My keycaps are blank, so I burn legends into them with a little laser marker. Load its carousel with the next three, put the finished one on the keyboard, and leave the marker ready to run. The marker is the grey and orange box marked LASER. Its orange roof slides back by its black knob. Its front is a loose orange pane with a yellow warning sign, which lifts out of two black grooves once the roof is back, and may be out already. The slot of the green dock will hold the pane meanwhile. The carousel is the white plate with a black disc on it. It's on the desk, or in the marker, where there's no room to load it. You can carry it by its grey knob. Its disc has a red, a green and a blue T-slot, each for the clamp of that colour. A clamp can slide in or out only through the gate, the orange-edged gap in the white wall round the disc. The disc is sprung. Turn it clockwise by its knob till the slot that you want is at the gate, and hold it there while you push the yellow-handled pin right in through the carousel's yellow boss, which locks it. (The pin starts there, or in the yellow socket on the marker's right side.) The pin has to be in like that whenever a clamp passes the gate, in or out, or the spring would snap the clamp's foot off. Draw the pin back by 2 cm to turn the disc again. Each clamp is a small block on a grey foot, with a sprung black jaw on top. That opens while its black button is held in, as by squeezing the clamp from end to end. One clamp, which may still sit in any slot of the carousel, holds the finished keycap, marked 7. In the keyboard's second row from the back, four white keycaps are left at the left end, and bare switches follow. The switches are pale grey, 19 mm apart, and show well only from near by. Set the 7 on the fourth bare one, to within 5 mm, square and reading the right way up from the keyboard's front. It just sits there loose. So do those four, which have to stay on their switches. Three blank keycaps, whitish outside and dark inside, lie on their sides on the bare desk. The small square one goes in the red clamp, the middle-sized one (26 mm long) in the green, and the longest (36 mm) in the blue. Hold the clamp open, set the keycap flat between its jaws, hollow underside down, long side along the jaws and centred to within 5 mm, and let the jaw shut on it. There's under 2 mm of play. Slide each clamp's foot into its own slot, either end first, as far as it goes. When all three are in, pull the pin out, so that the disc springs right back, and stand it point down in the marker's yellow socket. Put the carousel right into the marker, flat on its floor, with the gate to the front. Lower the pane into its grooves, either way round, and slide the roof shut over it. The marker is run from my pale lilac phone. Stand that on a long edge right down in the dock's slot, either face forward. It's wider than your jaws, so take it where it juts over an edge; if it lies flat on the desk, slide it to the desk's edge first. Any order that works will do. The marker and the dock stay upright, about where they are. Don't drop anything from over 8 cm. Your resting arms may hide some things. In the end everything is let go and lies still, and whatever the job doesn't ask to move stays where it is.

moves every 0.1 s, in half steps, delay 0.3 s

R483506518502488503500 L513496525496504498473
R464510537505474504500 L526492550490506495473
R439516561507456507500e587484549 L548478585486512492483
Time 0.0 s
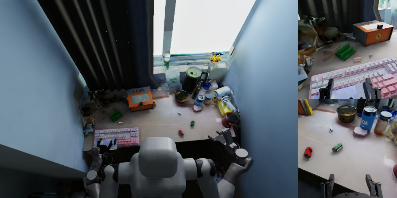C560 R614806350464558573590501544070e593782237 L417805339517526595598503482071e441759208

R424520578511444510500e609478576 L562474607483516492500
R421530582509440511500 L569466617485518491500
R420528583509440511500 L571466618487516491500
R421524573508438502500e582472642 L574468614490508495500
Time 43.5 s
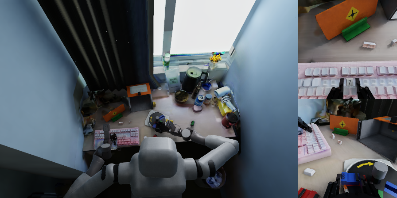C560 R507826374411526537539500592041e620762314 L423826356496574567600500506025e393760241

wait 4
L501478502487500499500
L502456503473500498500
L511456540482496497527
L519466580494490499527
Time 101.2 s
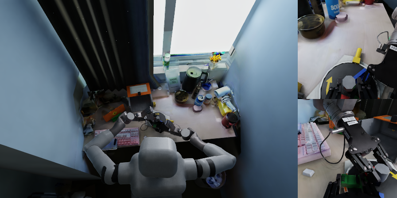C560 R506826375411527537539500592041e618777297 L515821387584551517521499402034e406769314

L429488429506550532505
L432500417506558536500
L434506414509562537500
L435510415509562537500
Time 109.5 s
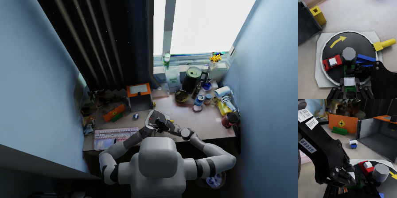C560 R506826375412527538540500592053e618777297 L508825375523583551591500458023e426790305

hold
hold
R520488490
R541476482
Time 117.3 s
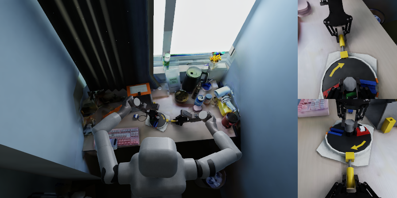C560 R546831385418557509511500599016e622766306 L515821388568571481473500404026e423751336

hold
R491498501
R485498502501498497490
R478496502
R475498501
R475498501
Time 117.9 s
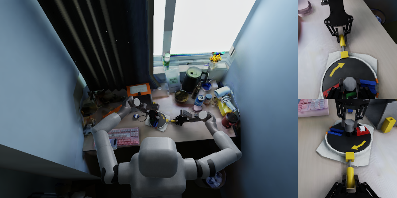C560 R546831385419557509511500599016e622766307 L515821388568571482474500403026e423751336

R475498501
R484498501
R491498501
R496498500
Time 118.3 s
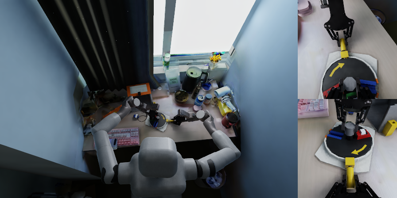C560 R542831386419558508510500599016e621767308 L515821388568571482474500403026e423751336

R494498499
R494498499
R494498499
R496498500
R496498500
R496500500 L502500499500500500515
R496500500 L502500499500500500515
L502500499500500500512
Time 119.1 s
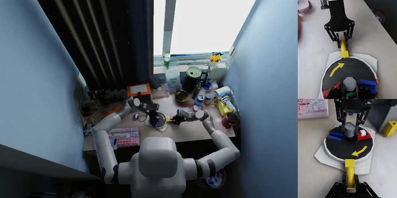C560 R541831386419558508510500599016e621767308 L515821388568571482474500403026e423751336

hold
hold
hold
hold
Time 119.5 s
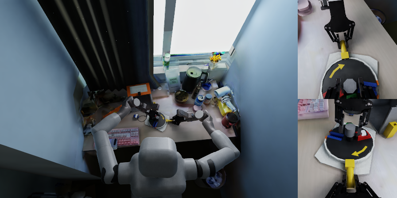C560 R540831386419558508510500600016e621767308 L515821388568571482475499403040e423751336

L492476503
L484454505
L446454515503476498500
L415466522502454496500
L384490518500442496500
L382500515500436493500
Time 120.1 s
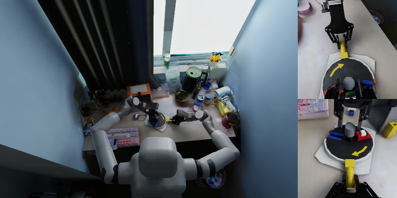C560 R540831386419558508510500600016e621767308 L512815390569571487481500402040e416749332

L380512511500434496500
L382518508500436496500
L397528505500446496500e451522410
L407542502499454498500e467524424
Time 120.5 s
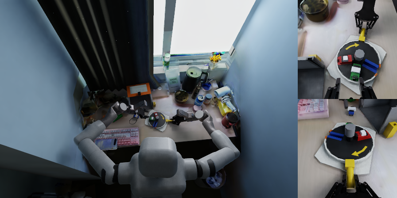C560 R540831386419558508510500600016e621767308 L491815394571569515520501402040e398749319

L435536498499466498500
L455526495498478501500
L480510498500490500500
L493502500
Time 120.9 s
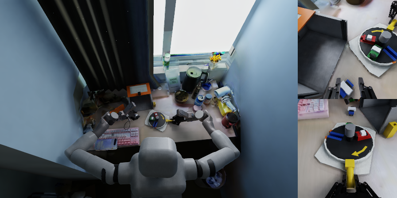C560 R540831386419558508510500600016e621767308 L471820396562567541555500416040e389752303

hold
L498496504
L498496504
hold
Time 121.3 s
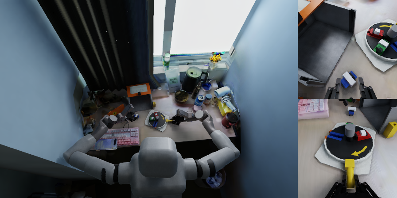C560 R540831386419558508510500600016e621767308 L467823395559568544560500420040e387752300

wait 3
L499500498497520514500
L498500497492542529500
L495496503491560543500
L494494506492572552500
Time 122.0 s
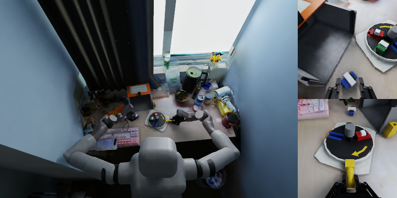C560 R540831386419558508510500600016e621767308 L467823395559569542558501418040e388752301

L491494515492574552500
L488496522492574552500
L485498521495554541500
L491498520496538528500
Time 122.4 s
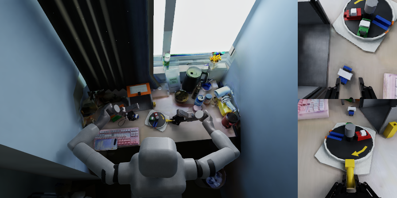C560 R540831386419558508510500600016e621767308 L466824393547587511514505401040e395746315

L492502510498518515500
L499502506499504506500
L497502502
hold
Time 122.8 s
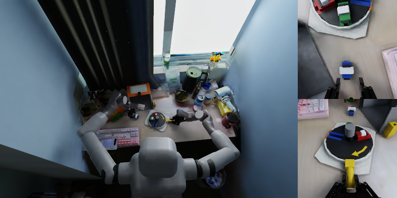C560 R540831386419558508510500600016e621767308 L465823396525597494478500403040e407740330

hold
hold
hold
hold
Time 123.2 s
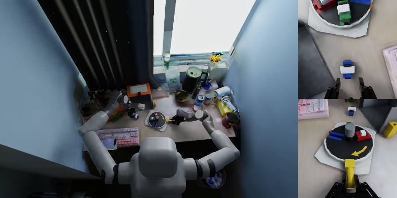C560 R540831386419558508510500600016e621767308 L464823397524597494477500403040e408739331

hold
L497516502500500500495
L495532503500498500495
L496536500
L498530501
L501524502e507492507
L500522500e507488507
L496512500501500502478
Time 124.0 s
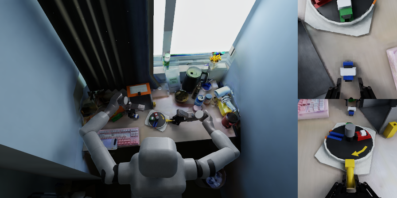C560 R540831386419558508510500600016e621767308 L464829397524597494478500402036e409741331

L498504501501500502478
L501500502500500500486
L502500499500500500491
L500500500500500500491
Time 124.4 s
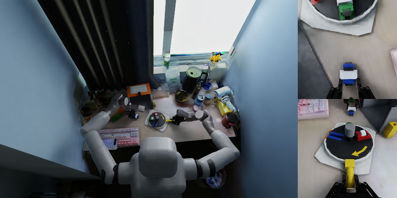C560 R540831386419558508510500600016e621767308 L464832397524597494478500402026e410740332

L500500500500500500491
L515480490501496497490
L529462482501492497490
L556458458501470494490
L574466437500448493490
L576482417500438493490
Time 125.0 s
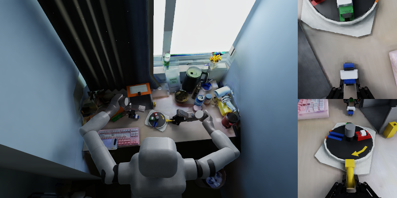C560 R540831386419558508510500600016e621767308 L465830396524597495480499402023e409740331

L569492417501436494490
L553498429500450496490
L544498446498464497490
L535498462500468496490
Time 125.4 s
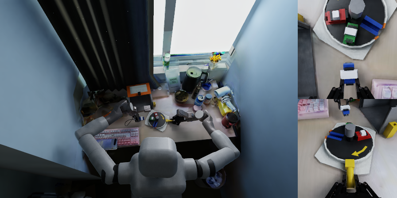C560 R540831386419558508510500600016e621767308 L478824383526596509527501404023e403743325

L529496468502474499490
L523498469501474502490e504494507
L523498469501472502490
L528498466502468499490
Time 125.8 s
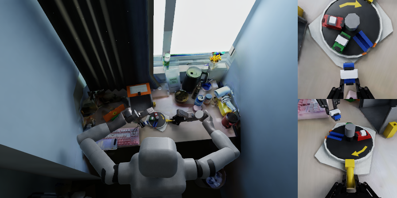C560 R540831386419558508510500600016e621767308 L485824375526596514548500412023e402751322

L537498461501464497490e516506511
L548506456497452499490e537492536
L550514459496442505490
L548518468494452506490
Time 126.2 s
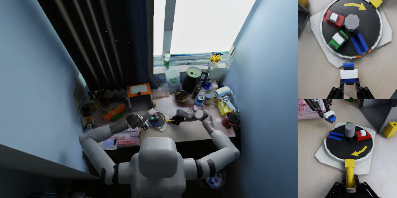C560 R540831386419558508510500600016e621767308 L490824369522596520567500425023e405754323

L542518474493464504490
L521512489495480503490e535488525
L508506495497494499490e512480516
L497498507
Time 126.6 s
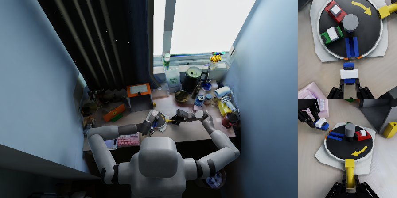C560 R540831386419558508510500600016e621767308 L498826363512597523589500454023e414755330

L498498504
hold
hold
hold
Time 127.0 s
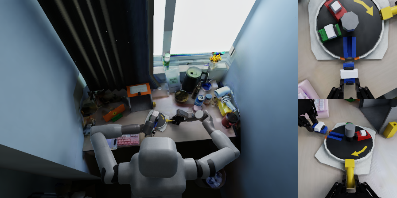C560 R540831386419558508510500600016e621767308 L500827361510597522591500460023e418753333

hold
L504502502497502499490
L508504505494504501490
L508504509e513470518
L507502512e511464517
L501504513
L502506511
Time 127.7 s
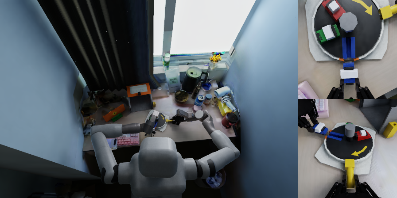C560 R540831386419558508510500600016e621767308 L501828362510598519591499458023e419753334

L504504510
L506502513e508478509
L507500515e509474511
L500500500
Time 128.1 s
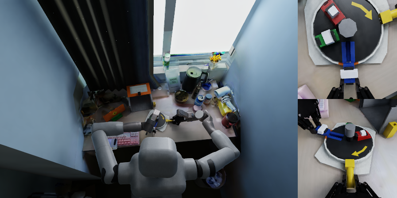C560 R540831386419558508510500600016e621767308 L502829364510598519591499458023e420749336

L500500500
hold
hold
hold
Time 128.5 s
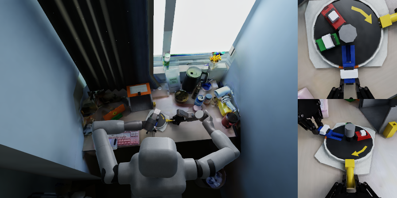C560 R540831386419558508510500599016e621767308 L503828365510598520591499458023e422746337

hold
L503500505
L506500510
L507500512
L506500513501500497490
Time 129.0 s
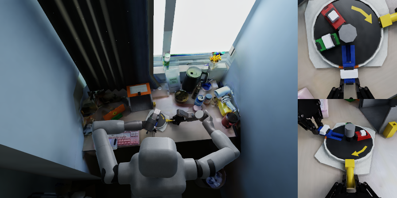C560 R540831386419558508510500599016e621767308 L503829365510598520591499458023e422746337

L504500510
L504500510e506488506
L506500513e510488508
L506500513
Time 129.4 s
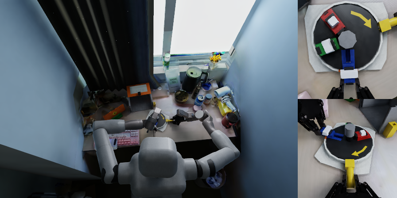C560 R540831386419558508510500599016e621767308 L504829368511598520591499458023e423746338

L506500513
L506500510
L506500513
L506500513
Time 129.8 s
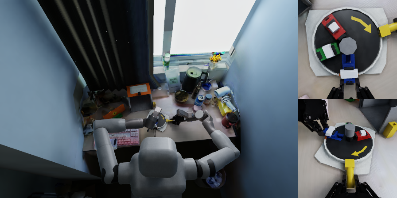C560 R540831386419558508510500599016e621767308 L505829370511597520591498458023e424744339

L506500513
L505500508
L505500508
L506500510
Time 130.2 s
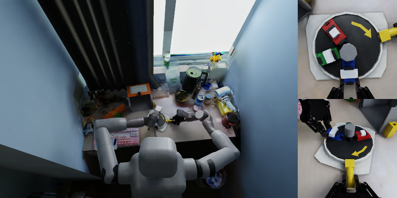C560 R540831386419558508510500599016e621767308 L506829373511597520591498458023e426744339

L505500508
L503500505
hold
hold
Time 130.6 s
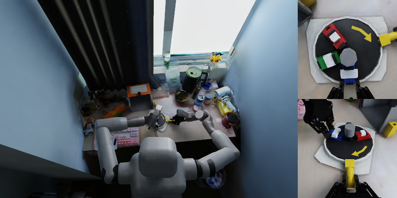C560 R540831386419558508510500599016e621767308 L507829374511597520591499458023e427744340

hold
L501500502500500500514
L501500502500500500512
L501500502500500500509
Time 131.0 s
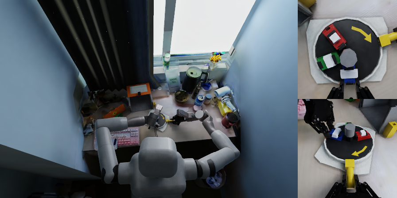C560 R540831386419558508510500599016e621767308 L507829374511597520591499458023e427744340

hold
hold
hold
L501480497513500494500
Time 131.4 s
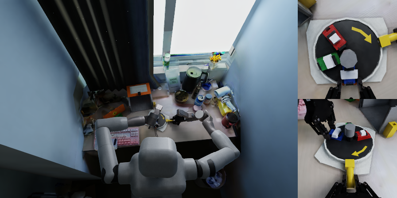C560 R540831386419558508510500599016e621767308 L507829375511597520591499458033e427744340

L500460496526502489500
L500452496547498480510
L502454499562492475510
L505470490563490472507
L508480495561490474500
L514496515553486479500
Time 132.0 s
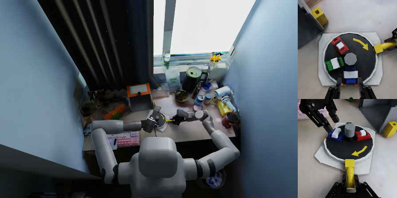C560 R540831386419558508510500599016e621767308 L507820378519586547592501460039e420745337

L522508531546484483500
L519512535533486489500
L513516525520490495500e530552488
L507508515511496498500e511534488
